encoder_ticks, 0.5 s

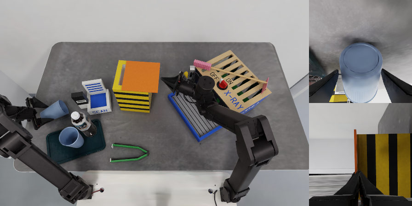R joints 20 108 60 49 -46 89, 436 -22 220, 43 91 0, -2 0 -100, 0. L joints 48 132 104 -72 36 -67, 345 531 48, 32 -51 -80, 87 49 3, 74. Camera 2 8 893, 43 1 -90, 2 -100 0
2279,3274,2725,2607,1530,3062,0,2591,3546,3237,1224,2460,1289,74

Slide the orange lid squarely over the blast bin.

2336,3302,2773,2588,1585,3059,0,2588,3553,3235,1210,2450,1283,89
